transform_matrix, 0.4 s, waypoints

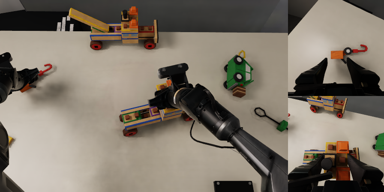R 341 -83 179, 49 15 -86, 25 -97 -3, 63. L 441 450 71, 39 26 -88, 54 -84 -1, 58. Camera 9 5 865, 43 -1 -90, 0 -100 1
right matrix: 0.839 0.247 0.485 0.341 0.198 -0.968 0.151 -0.083 0.507 -0.030 -0.861 0.179; gripper: 0.063
left matrix: 0.742 0.543 0.393 0.441 0.476 -0.840 0.261 0.450 0.472 -0.007 -0.881 0.071; gripper: 0.058

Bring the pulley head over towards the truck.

right matrix: 0.845 0.246 0.474 0.339 0.203 -0.969 0.141 -0.085 0.494 -0.023 -0.869 0.161; gripper: 0.051
left gripper: 0.059
